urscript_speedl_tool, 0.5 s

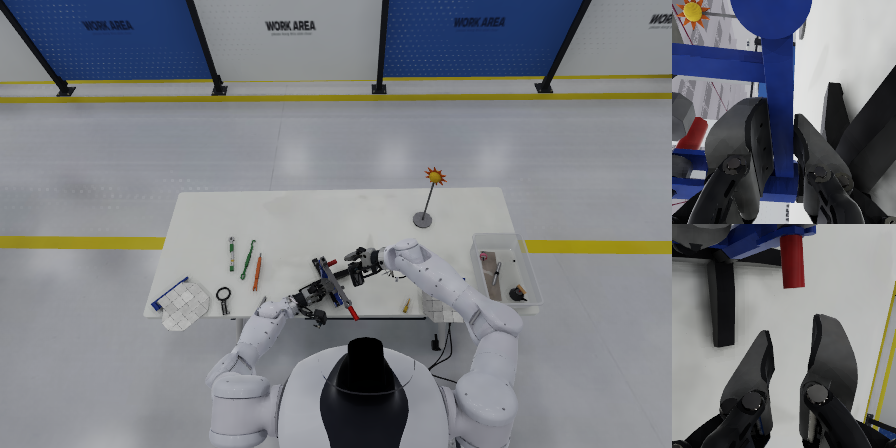R 15 1166 612, -76 60 25, -30 -66 68, 24. L -50 1270 563, 89 0 46, 6 99 -12, 13. Camera 1335, -2 84 55, 100 3 0

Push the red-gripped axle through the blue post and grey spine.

speedl(in_tool([-0.013, -0.009, -0.069, 0.00, 0.00, 0.00]), a=5) # right
rq_move(201) # right
speedl(in_tool([0.007, 0.002, 0.011, -0.01, 0.07, 0.00]), a=5) # left
rq_move(255) # left
